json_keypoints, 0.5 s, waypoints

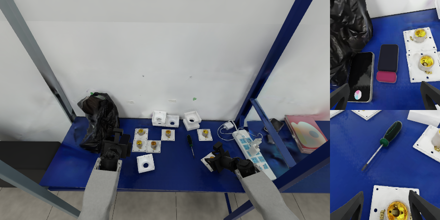R 583 -178 64, 60 51 -62, 65 -76 -1, 57. L 600 301 143, 78 11 -61, 0 -98 -18, 89. Base. Camera 158 62 870, 69 1 -73, 2 -100 1
{"right": {"points": [511.6, -239.7, 138.4, 558.1, -148.7, 64.6, 608.0, -207.5, 63.9]}, "left": {"points": [506.6, 288.0, 216.5, 600.3, 247.9, 133.0, 600.4, 355.0, 152.7]}, "base": [0.0, 0.0, 0.000]}

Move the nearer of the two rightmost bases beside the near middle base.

{"right": {"points": [517.5, -248.6, 105.2, 558.4, -151.9, 33.4, 615.7, -213.6, 32.3]}, "left": {"points": [506.6, 287.9, 216.7, 600.3, 247.9, 133.1, 600.4, 355.0, 152.9]}}
